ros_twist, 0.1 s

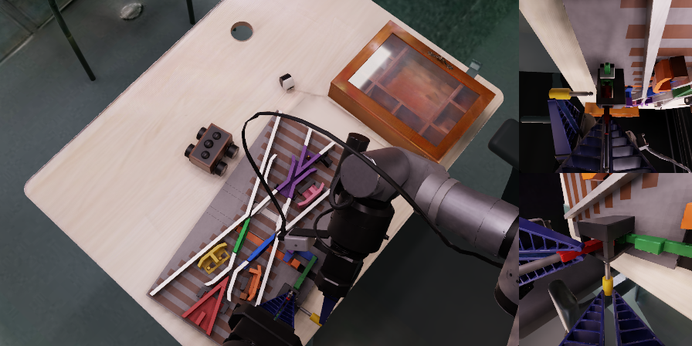R 191 -193 51, -44 61 -66, 28 -61 -74, 12. L 244 -153 76, 35 -67 -65, 88 47 -1, 6. Camera 169 -56 1024, 29 -16 -94, -48 -88 0

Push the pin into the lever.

right_twist: {linear: {x: 0.010, y: 0.003, z: -0.008}, angular: {x: 0.00, y: 0.00, z: 0.00}}
right_gripper: {position: 0.007}
left_twist: {linear: {x: 0.000, y: 0.000, z: 0.000}, angular: {x: 0.00, y: 0.00, z: 0.00}}
left_gripper: {position: 0.004}
